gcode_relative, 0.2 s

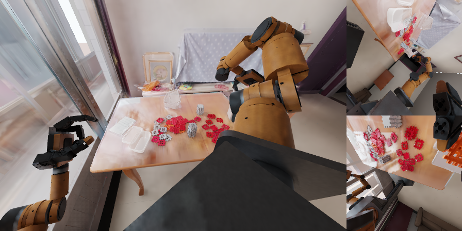R 329 -912 224, -19 55 -81, 92 38 4, 50, tips -93 -73 150, -112 -134 149, -79 -142 150, -38 -90 42, -19 -109 35. L 523 40 329, -39 -92 2, 92 -39 10, 69, tips -93 70 152, -117 143 154, -92 160 151, -37 91 42, -18 109 35. Base. Head -38 42. Camera 79 -39 686, 59 -46 -66, -61 -79 0

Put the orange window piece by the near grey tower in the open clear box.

T1 G91 G1 X-5.3 Y0.1 Z-4.8 A1.2 B0.2 C-0.4 S48.6
T2 G91 G1 X0.0 Y0.0 Z0.0 A0.0 B0.0 C0.0 S68.0
